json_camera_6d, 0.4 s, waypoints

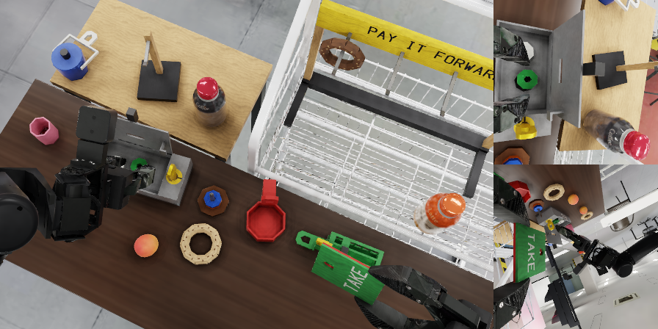R 156 161 729, -86 -44 26, 10 -65 -75, 72. L -203 1 970, 14 -22 97, 97 24 -8, 41. Camera 985, 0 -29 -96
{"right": {"position": [0.156, 0.161, 0.729], "rotation": [-0.500, 0.619, -0.606, 0.101, -0.654, -0.750], "gripper": 0.072}, "left": {"position": [-0.203, 0.001, 0.970], "rotation": [0.214, -0.946, -0.243, 0.967, 0.240, -0.082], "gripper": 0.041}}

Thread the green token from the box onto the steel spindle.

{"right": {"position": [0.156, 0.161, 0.729], "rotation": [-0.500, 0.618, -0.607, 0.101, -0.654, -0.750], "gripper": 0.058}, "left": {"position": [-0.204, 0.003, 0.994], "rotation": [0.241, -0.941, -0.237, 0.960, 0.266, -0.081], "gripper": 0.040}}
